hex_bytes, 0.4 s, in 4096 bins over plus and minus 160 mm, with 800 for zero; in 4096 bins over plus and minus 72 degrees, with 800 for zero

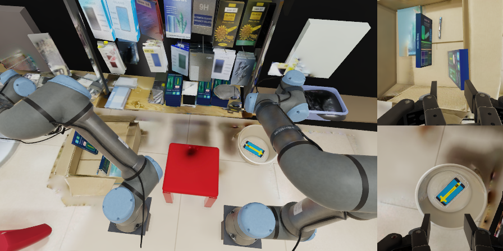R 421 877 569, 0 100 0, -15 0 99, 42. L -675 974 614, 35 92 -18, -94 35 1, 35. Camera 1320, 2 85 52, 100 -3 0

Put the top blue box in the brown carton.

8008008008008008008588047FC7E680080080099B
